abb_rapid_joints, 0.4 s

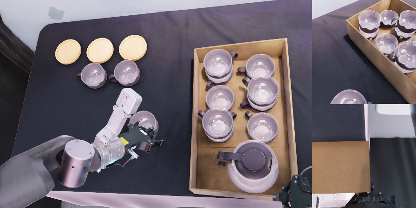R joints 47 70 -83 -119 -147 -16 -32, 247 -72 83, -1 71 -71, -100 -2 0, 3. L joints -67 78 102 -117 -75 19 9, 379 242 83, 52 -36 -77, -55 -83 1, 5. Camera 160 -1 875, 34 28 -90, 13 -96 -25
T_ROB_R: MoveAbsJ [46.5,69.7,-83.2,-119.5,-147.4,-16.2,-31.9], vmax, fine, tool0;
T_ROB_R: g_MoveTo 2.8;
T_ROB_L: MoveAbsJ [-66.6,78.1,102.3,-116.9,-75.1,19.4,9.0], vmax, fine, tool0;
T_ROB_L: g_MoveTo 5.5;

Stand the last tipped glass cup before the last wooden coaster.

T_ROB_R: g_MoveTo 0.0;
T_ROB_L: MoveAbsJ [-71.2,79.7,98.9,-101.3,-78.7,23.3,-1.9], vmax, fine, tool0;
T_ROB_L: g_MoveTo 0.0;
